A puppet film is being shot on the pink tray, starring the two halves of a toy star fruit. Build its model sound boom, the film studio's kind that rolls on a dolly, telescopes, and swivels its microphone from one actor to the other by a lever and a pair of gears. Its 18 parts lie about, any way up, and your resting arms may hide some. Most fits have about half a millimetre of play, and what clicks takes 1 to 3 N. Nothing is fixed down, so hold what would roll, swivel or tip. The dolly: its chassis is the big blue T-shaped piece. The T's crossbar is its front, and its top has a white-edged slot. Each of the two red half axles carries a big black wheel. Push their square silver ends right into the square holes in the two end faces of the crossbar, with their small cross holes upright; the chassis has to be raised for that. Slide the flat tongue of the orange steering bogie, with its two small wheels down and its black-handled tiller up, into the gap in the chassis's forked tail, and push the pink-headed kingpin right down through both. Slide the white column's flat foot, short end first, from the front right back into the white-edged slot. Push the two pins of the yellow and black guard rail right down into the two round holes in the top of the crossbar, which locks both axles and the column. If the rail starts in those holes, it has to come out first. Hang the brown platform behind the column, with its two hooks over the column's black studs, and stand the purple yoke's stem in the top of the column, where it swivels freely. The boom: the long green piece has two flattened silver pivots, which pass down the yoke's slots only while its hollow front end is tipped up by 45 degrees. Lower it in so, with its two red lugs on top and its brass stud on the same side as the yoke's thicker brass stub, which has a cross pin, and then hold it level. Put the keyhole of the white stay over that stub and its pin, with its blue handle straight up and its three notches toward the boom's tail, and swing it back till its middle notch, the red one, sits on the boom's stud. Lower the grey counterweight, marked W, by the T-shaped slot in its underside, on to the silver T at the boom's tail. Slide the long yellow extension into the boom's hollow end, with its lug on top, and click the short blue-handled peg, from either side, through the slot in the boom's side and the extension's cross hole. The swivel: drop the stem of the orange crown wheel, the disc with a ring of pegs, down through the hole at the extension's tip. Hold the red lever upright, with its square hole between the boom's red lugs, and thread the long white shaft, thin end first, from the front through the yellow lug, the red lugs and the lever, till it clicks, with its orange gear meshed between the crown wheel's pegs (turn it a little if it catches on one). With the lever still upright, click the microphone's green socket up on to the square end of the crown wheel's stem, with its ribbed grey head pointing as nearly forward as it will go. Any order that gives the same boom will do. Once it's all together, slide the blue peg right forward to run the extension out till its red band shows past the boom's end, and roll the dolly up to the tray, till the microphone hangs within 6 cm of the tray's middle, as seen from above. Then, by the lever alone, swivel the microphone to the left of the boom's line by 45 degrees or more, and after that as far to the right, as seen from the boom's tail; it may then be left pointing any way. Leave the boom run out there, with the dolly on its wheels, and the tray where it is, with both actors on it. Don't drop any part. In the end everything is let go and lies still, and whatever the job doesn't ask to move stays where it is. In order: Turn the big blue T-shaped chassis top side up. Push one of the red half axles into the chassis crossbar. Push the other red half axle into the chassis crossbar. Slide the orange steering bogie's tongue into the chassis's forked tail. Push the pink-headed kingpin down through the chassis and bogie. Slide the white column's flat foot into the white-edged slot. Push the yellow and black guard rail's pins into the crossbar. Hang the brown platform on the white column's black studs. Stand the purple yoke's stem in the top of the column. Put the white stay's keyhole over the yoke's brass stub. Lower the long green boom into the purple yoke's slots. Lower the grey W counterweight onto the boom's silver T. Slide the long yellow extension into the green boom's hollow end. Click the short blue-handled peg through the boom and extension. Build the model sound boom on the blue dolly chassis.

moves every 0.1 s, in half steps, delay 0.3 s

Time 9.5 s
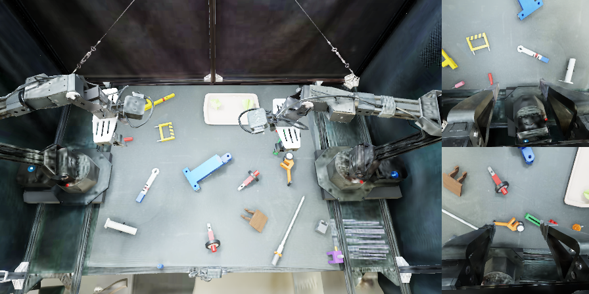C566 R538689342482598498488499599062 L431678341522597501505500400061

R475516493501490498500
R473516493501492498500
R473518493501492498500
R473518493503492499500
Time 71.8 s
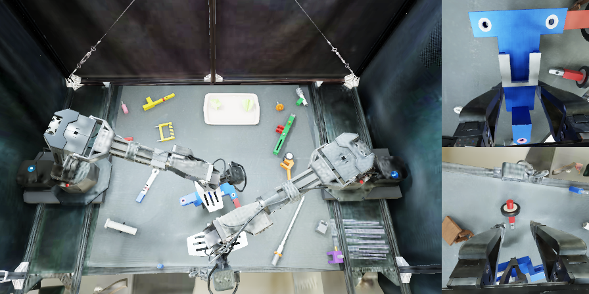C566 R494712268490599491402489485033 L486725308501600500537500407044

R502514501504496495500
R503510499
R502508501
R502510501503498499500
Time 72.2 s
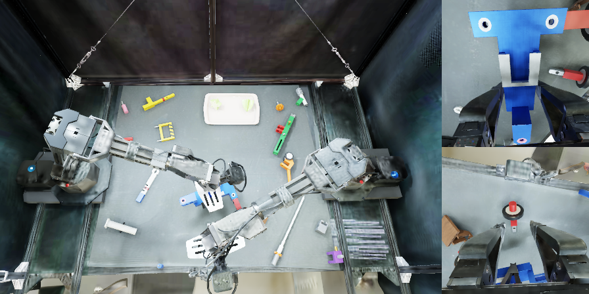C566 R494717268494600494402493481033 L486725308501600500537500407044

R504512502
R506514502
R504508500501496498500
R506508502
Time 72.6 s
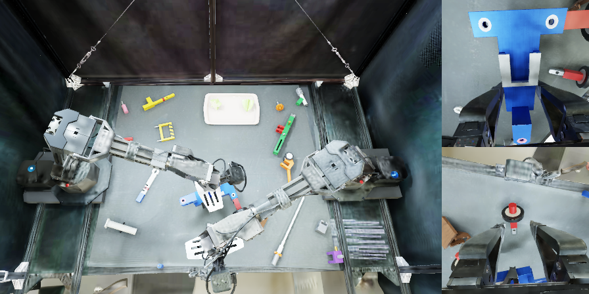C566 R494720268495600495402494481033 L486725308501600500537500407044

R507510503
R507510503
R507512503503498497500
R507510503
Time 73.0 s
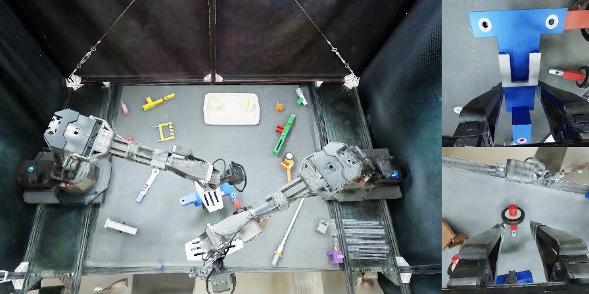C566 R494722268496600495402495480033 L486725308501600500537500407044

R508510501
R507506503
R506508502503498497500
R507508503
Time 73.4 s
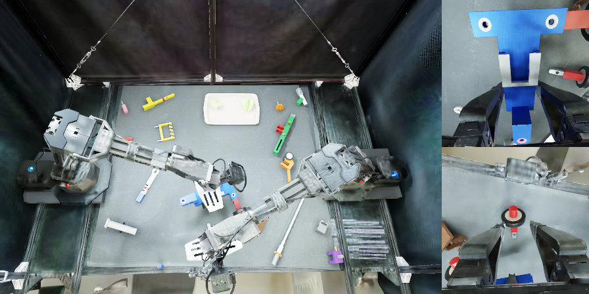C566 R494724268496600496402495479033 L486725308501600500537500407044

R508508501
R504502502
R504500500
R504498502
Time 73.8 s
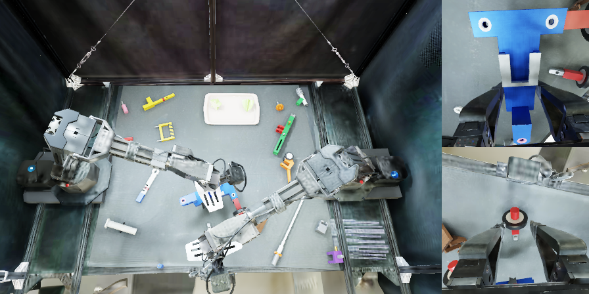C566 R494726268498600497402497479033 L486725308501600500537500407044

R504496502
R506496501
R506494502
R506494502
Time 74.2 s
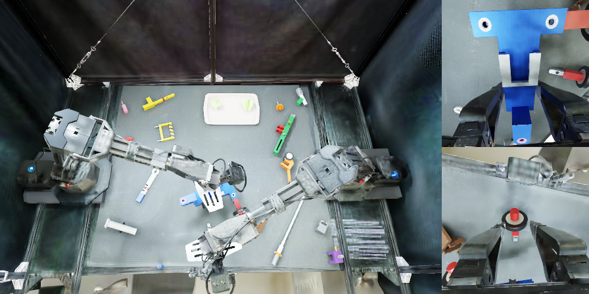C566 R494727268498600497402497479033 L486725308501600500537500407044

R506496501
R504496502
R504494502
R502492501
R500492500
R498492499
R498492499
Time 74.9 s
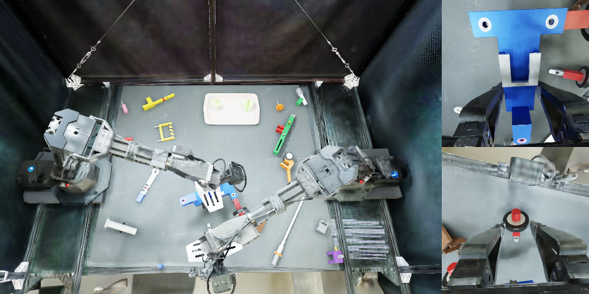C566 R494728268498600497402498478033 L486725308501600500537500407044

R499496502
R499496502
hold
hold
